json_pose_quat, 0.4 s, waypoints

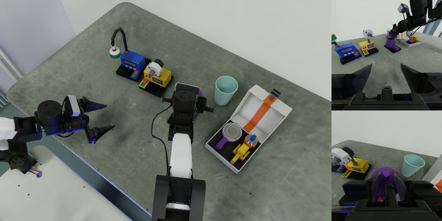R 511 -37 123, 82 32 -47, 36 -93 -1, 37. L 275 146 110, 82 -46 -35, -49 -87 0, 83. Camera 80 -241 821, 40 29 -87, 59 -81 0
{"right": {"position": [0.511, -0.037, 0.123], "rotation": [0.098, -0.843, -0.156, -0.506], "gripper": 0.037}, "left": {"position": [0.275, 0.146, 0.110], "rotation": [0.146, 0.795, -0.208, 0.551], "gripper": 0.083}}

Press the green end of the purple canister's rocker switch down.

{"right": {"position": [0.483, -0.048, 0.150], "rotation": [0.102, -0.842, -0.155, -0.506], "gripper": 0.038}, "left": {"gripper": 0.084}}
